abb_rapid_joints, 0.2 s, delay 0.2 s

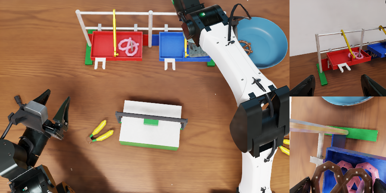R joints 24 123 114 -62 25 106, 479 -134 159, 42 -28 -87, -91 -9 -41, 66. L joints 33 31 12 16 55 1, 256 255 239, 93 -36 -3, -36 -93 0, 51. Camera 28 32 901, 33 1 -94, 1 -100 -1
T_ROB_R: MoveAbsJ [23.6,122.9,113.5,-62.1,24.7,105.5], vmax, fine, tool0;
T_ROB_R: g_MoveTo 66.3;
T_ROB_L: MoveAbsJ [33.0,31.4,11.5,16.4,54.8,0.8], vmax, fine, tool0;
T_ROB_L: g_MoveTo 51.1;

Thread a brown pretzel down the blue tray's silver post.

T_ROB_R: MoveAbsJ [23.5,122.1,111.5,-61.3,23.8,105.7], vmax, fine, tool0;
T_ROB_R: g_MoveTo 63.8;
T_ROB_L: g_MoveTo 51.4;
